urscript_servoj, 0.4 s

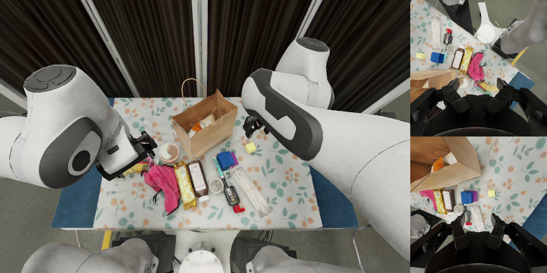R joints 3 -9 3 -137 11 118 -67, 422 -172 244, -18 15 -97, 35 -91 -21, 61. L joints -15 -48 5 -154 -3 101 85, 269 182 335, -11 -8 -99, -62 78 1, 85. Camera 121 -23 901, 39 4 -92, 5 -100 -2
servoj([0.0493, -0.1645, 0.0513, -2.3950, 0.1982, 2.0514, -1.1764]) # right
rq_move(72) # right
servoj([-0.2583, -0.8325, 0.0789, -2.6911, -0.0463, 1.7651, 1.4907]) # left
rq_move(1) # left

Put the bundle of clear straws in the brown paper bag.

servoj([0.0609, -0.2172, 0.0962, -2.5573, 0.0940, 2.1246, -1.1376]) # right
rq_move(0) # left
